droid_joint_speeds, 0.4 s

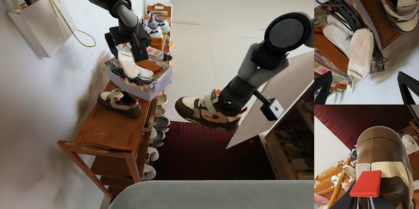R joints -80 61 -77 -120 -87 -64 -18, 404 -152 109, 23 4 -97, -69 71 -13, 12. L joints -101 35 -91 -72 -16 -27 -59, 581 169 201, 33 18 -93, -46 89 1, 89. Torso joints 360. Base. Camera 65 62 471, 69 2 -72, 0 -100 -2

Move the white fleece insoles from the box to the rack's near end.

[0.00, 0.00, 0.00, 0.00, 0.00, 0.00, 0.00, 1.00, 0.31, -0.33, 0.25, 0.60, -0.54, -0.41, 0.30, 0.01, 0.000, 0.000, 0.000, 0.000]
